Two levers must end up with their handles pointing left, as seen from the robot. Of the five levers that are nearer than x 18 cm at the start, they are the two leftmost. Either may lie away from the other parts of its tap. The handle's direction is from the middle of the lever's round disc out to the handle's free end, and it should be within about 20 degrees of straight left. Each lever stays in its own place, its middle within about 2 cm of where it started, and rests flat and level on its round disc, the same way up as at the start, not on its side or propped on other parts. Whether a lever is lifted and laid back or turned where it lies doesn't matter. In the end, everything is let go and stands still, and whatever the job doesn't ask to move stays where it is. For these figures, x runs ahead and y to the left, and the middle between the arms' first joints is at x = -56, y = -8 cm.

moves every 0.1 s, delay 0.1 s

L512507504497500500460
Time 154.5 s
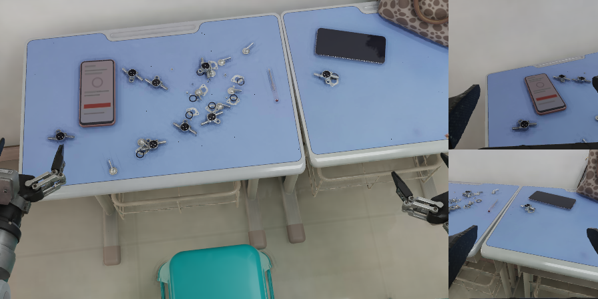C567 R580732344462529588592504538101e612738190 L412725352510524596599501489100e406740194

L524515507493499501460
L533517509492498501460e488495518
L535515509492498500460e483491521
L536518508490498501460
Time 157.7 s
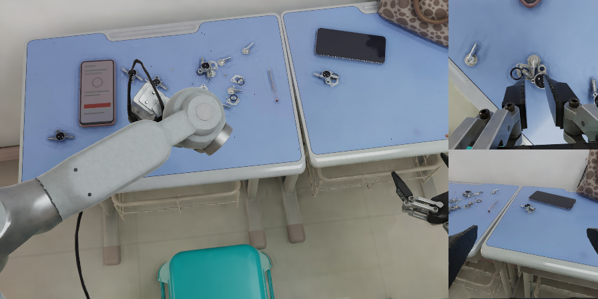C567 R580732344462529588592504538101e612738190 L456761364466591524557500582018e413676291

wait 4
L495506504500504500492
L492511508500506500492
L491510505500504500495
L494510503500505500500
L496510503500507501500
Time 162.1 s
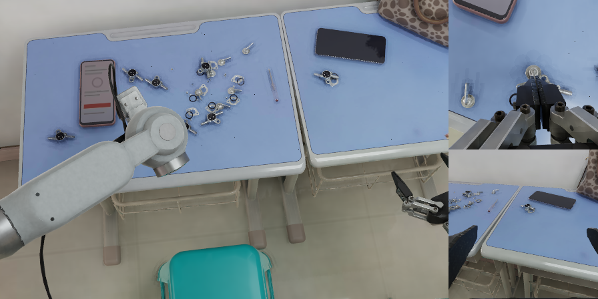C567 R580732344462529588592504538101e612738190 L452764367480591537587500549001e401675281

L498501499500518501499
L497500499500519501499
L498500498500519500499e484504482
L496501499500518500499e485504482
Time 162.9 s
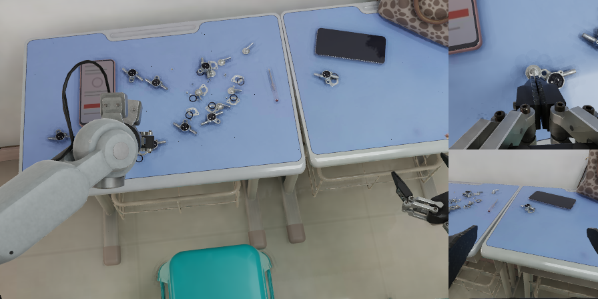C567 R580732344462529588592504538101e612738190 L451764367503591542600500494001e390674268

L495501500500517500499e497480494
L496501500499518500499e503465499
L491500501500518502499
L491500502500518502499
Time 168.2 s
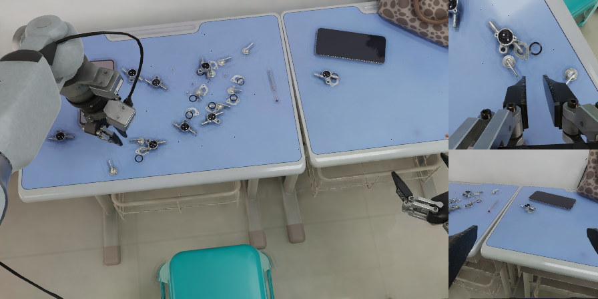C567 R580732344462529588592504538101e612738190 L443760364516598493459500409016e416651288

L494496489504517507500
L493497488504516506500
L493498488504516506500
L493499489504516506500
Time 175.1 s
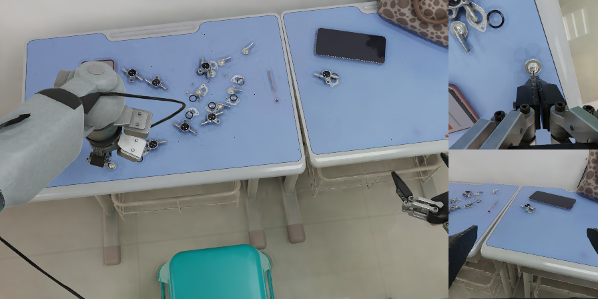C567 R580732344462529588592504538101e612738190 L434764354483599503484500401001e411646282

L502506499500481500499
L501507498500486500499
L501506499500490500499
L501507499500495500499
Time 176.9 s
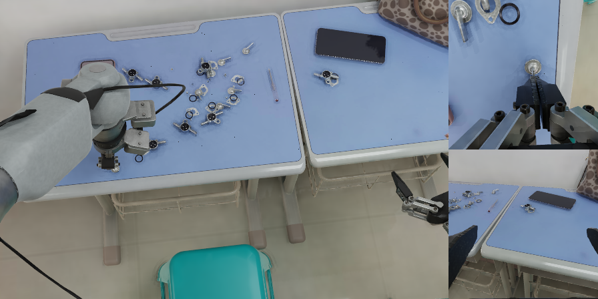C567 R580732344462529588592504538101e612738190 L435770354483599498511500401002e414648285

L499501500500500500507
hold
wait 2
L500493500
L500486500
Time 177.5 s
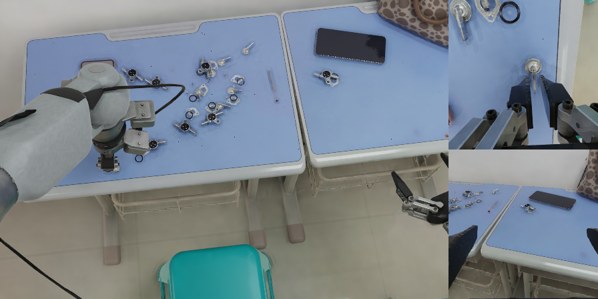C567 R580732344462529588592504538101e612738190 L435770354483598498511500401010e414647285

L500478499
L500475498
L500471493500500500540e503475489
L499468488500500500540e503470485
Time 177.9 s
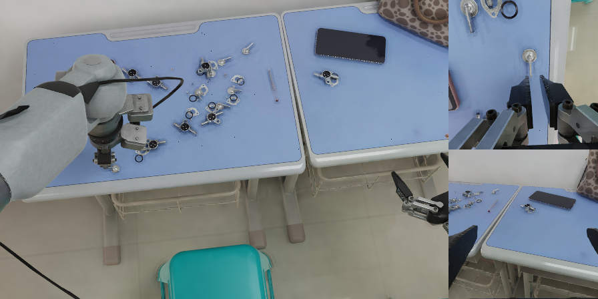C567 R580732344462529588592504538101e612738190 L435762353483599498511500401016e413642282

L497469482500500501540
L497472476500500500540
L498483480500500500540
L500491488500500500534
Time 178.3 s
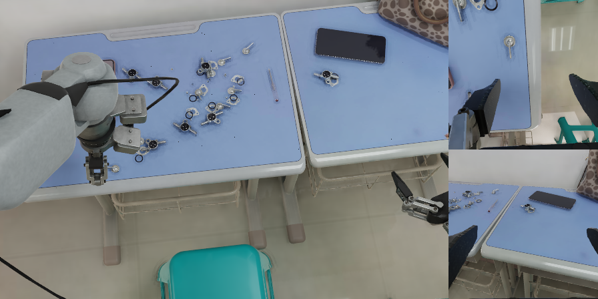C567 R580732344462529588592504538101e612738190 L434751346483599498511500401073e413633275

L500496491500500500519e508486495
L499495493500500500508e510484495
L497494493
L499496494
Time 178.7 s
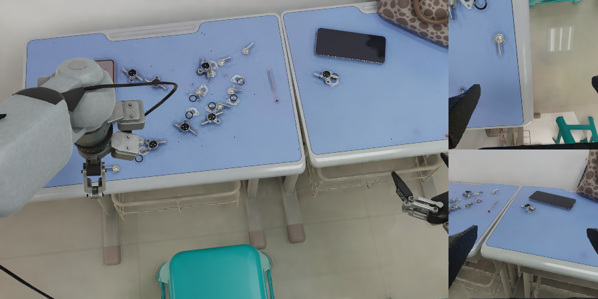C567 R580732344462529588592504538101e612738190 L434749342483599498511500401100e414628273

L500497497
Le505494499
Le506494500
hold
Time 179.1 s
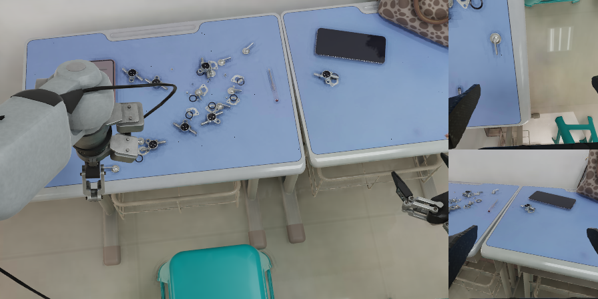C567 R580732344462529588592504538101e612738190 L434748341483599498511500401100e414627272

hold
hold
hold
hold
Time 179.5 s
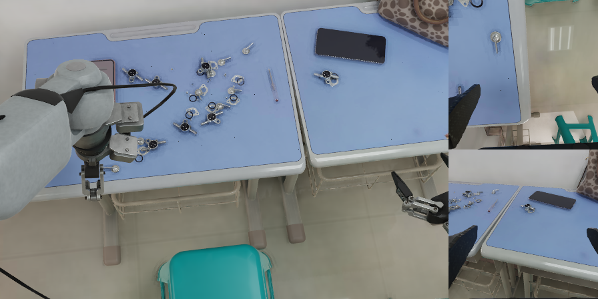C567 R580732344462529588592504538101e612738190 L434748341483598498511500401100e415626272

hold
hold
hold
hold
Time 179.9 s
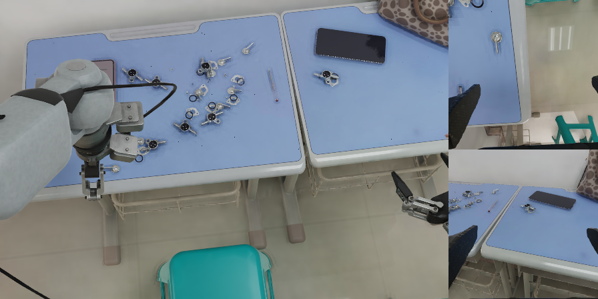C567 R580732344462529588592504538101e612738190 L434748341483599498511500401100e415626272

hold
hold
hold
hold
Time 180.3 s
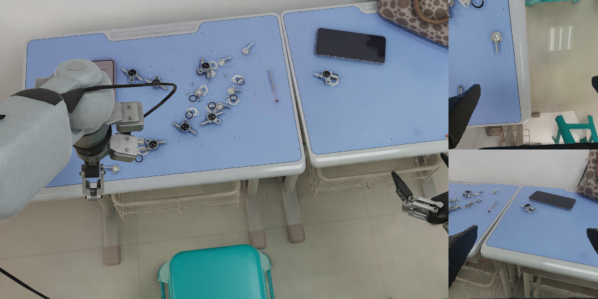C567 R580732344462529588592504538101e612738190 L434748341483599498511500401100e415626272

done
